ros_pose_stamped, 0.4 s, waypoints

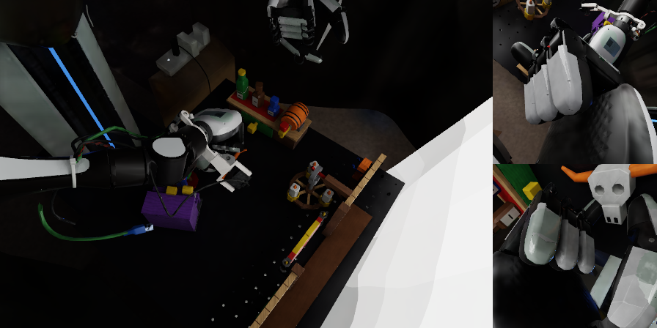R 356 44 13, -32 -5 -95, 13 -99 1, 27, tips 38 98 70, 40 46 75, 24 75 5, 40 72 -8, 55 71 -20. L 460 272 217, 84 -8 -54, -31 -89 -35, 38, tips 17 -104 82, 17 -40 84, 14 -73 18, 31 -74 7, 48 -74 -3. Camera 628 -214 665, -28 38 -88, 80 59 0
right_pose: {position: {x: 0.3557, y: 0.0444, z: 0.0126}, orientation: {x: 0.985, y: 0.062, z: -0.163, w: 0.016}}
right_gripper: {position: 0.0269}
right_thumb: {thumb_x: 0.0382, thumb_y: 0.0980, thumb_z: 0.0699}
right_index: {index_x: 0.0396, index_y: 0.0460, index_z: 0.0746}
right_middle: {middle_x: 0.0241, middle_y: 0.0747, middle_z: 0.0054}
right_ring: {ring_x: 0.0399, ring_y: 0.0721, ring_z: -0.0078}
right_little: {little_x: 0.0552, little_y: 0.0705, little_z: -0.0196}
left_pose: {position: {x: 0.4601, y: 0.2723, z: 0.2168}, orientation: {x: -0.848, y: 0.226, z: -0.472, w: 0.080}}
left_gripper: {position: 0.0381}
left_thumb: {thumb_x: 0.0168, thumb_y: -0.1043, thumb_z: 0.0818}
left_index: {index_x: 0.0173, index_y: -0.0398, index_z: 0.0836}
left_middle: {middle_x: 0.0143, middle_y: -0.0732, middle_z: 0.0178}
left_ring: {ring_x: 0.0309, ring_y: -0.0735, ring_z: 0.0074}
left_little: {little_x: 0.0478, little_y: -0.0736, little_z: -0.0028}

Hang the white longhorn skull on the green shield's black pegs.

right_pose: {position: {x: 0.3568, y: 0.0443, z: 0.0128}, orientation: {x: 0.985, y: 0.062, z: -0.163, w: 0.016}}
right_gripper: {position: 0.0000}
right_thumb: {thumb_x: 0.0384, thumb_y: 0.0944, thumb_z: 0.0691}
right_index: {index_x: 0.0395, index_y: 0.0493, index_z: 0.0735}
left_gripper: {position: 0.0434}
left_thumb: {thumb_x: 0.0169, thumb_y: -0.1036, thumb_z: 0.0817}
left_index: {index_x: 0.0173, index_y: -0.0404, index_z: 0.0834}
left_middle: {middle_x: 0.0142, middle_y: -0.0732, middle_z: 0.0177}
